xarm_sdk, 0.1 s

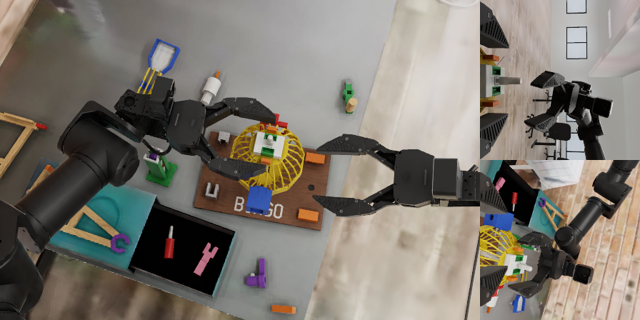R 400 -87 243, 18 91 -38, 97 -12 19, 70. L 463 -15 216, -22 -98 0, -98 22 -1, 84. Camera 154 42 1013, 33 0 -94, -1 -100 0
right.set_servo_cartesian([399.9, -87.4, 242.6, 153.1, -65.0, 107.9])
right.set_gripper_position(549)
left.set_servo_cartesian([462.9, -15.1, 216.1, -104.6, -89.2, -178.0])
left.set_gripper_position(666)

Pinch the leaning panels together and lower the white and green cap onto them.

right.set_servo_cartesian([383.4, -133.6, 216.2, 170.3, -64.0, 79.7])
right.set_gripper_position(555)
left.set_servo_cartesian([462.9, -15.2, 216.1, -104.5, -89.2, -178.0])
left.set_gripper_position(669)
